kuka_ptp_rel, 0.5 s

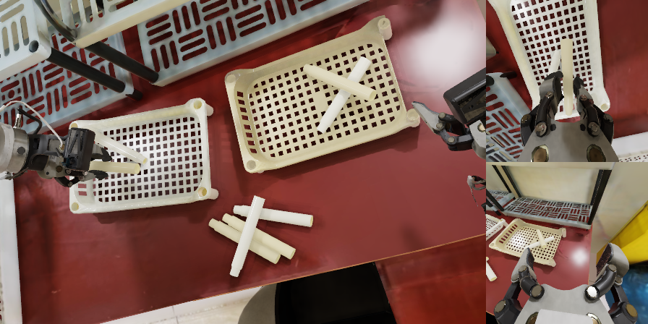R joints -119 -80 124 -124 -62 -36 22, 357 -355 201, 93 24 -28, 26 -97 2, 120. L joints 2 -51 30 -58 86 -53 37, 436 263 74, -17 -43 -89, -93 36 0, 19. Camera 169 -267 857, 23 30 -93, -22 -91 -35

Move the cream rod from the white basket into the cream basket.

L: PTP_REL {A1 -3.33, A2 -0.02, A3 4.34, A4 -2.19, A5 -5.67, A6 0.83, A7 -2.53}
L: GRIP(0.0)
